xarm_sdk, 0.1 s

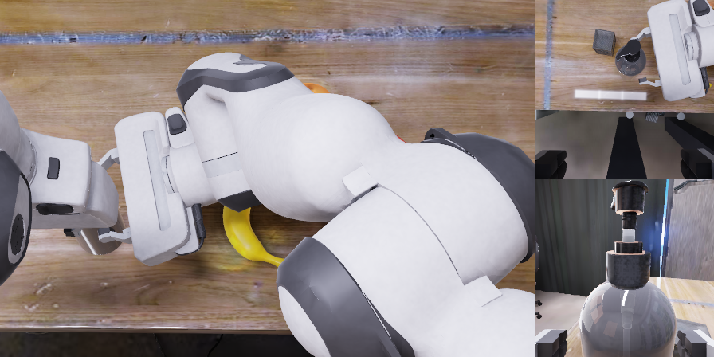R 439 223 114, -20 95 -25, 98 20 0, 78. L 328 258 313, 0 0 -100, 1 -100 0, 78. Camera 9 11 1140, 41 0 -91, -1 -100 0
right.set_servo_cartesian([439.5, 223.2, 113.9, -179.5, -75.8, 101.3])
right.set_gripper_position(850)
left.set_servo_cartesian([328.0, 258.1, 313.1, -179.7, 0.2, 0.5])
left.set_gripper_position(850)

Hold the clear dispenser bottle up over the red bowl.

right.set_servo_cartesian([441.3, 235.6, 109.1, -179.4, -75.1, 99.2])
